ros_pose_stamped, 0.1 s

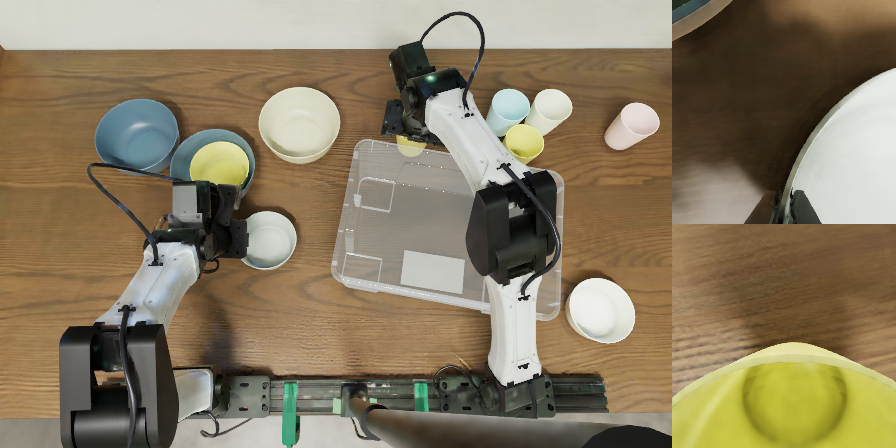R 504 -124 81, 29 -8 -95, -21 -98 2, 75. L 296 225 45, 38 -20 -90, -11 -98 17, 5. Camera 25 40 904, 32 -1 -95, 0 -100 1
right_pose: {position: {x: 0.5044, y: -0.1242, z: 0.0809}, orientation: {x: 0.983, y: -0.101, z: 0.152, w: 0.026}}
right_gripper: {position: 0.0748}
left_pose: {position: {x: 0.2958, y: 0.2246, z: 0.0449}, orientation: {x: 0.975, y: -0.039, z: 0.198, w: 0.094}}
left_gripper: {position: 0.0053}

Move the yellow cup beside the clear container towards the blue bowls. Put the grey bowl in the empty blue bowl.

right_pose: {position: {x: 0.5106, y: -0.1221, z: 0.1566}, orientation: {x: 0.981, y: -0.070, z: 0.181, w: 0.017}}
right_gripper: {position: 0.0577}
left_pose: {position: {x: 0.3030, y: 0.2296, z: 0.0975}, orientation: {x: 0.973, y: -0.041, z: 0.207, w: 0.092}}
left_gripper: {position: 0.0000}
